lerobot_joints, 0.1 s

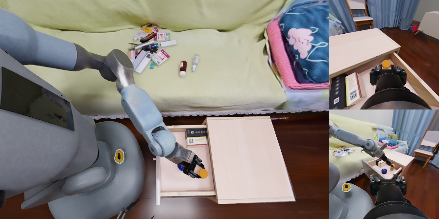R joints -68 -1 -65 124 14 42 59, 168 -273 435, 82 32 -47, 40 -92 7, 70. L joints 16 -83 59 -79 -65 26 -31, 441 -251 314, 46 -55 -70, -77 -64 0, 40. Camera 276 -199 1082, 14 38 -91, 93 -37 -1
{"right_j1.pos": -67.6, "right_j2.pos": -0.8, "right_j3.pos": -65.1, "right_j4.pos": 123.5, "right_j5.pos": 14.0, "right_j6.pos": 42.4, "right_j7.pos": 59.2, "right_grip.pos": 68, "left_j1.pos": 16.2, "left_j2.pos": -83.3, "left_j3.pos": 59.4, "left_j4.pos": -79.3, "left_j5.pos": -64.8, "left_j6.pos": 26.4, "left_j7.pos": -30.5, "left_grip.pos": 38}

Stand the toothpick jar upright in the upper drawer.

{"right_j1.pos": -68.3, "right_j2.pos": -2.5, "right_j3.pos": -65.8, "right_j4.pos": 124.0, "right_j5.pos": 15.2, "right_j6.pos": 43.3, "right_j7.pos": 57.8, "right_grip.pos": 68, "left_j1.pos": 16.6, "left_j2.pos": -83.7, "left_j3.pos": 60.2, "left_j4.pos": -77.3, "left_j5.pos": -64.1, "left_j6.pos": 25.2, "left_j7.pos": -29.5, "left_grip.pos": 0}
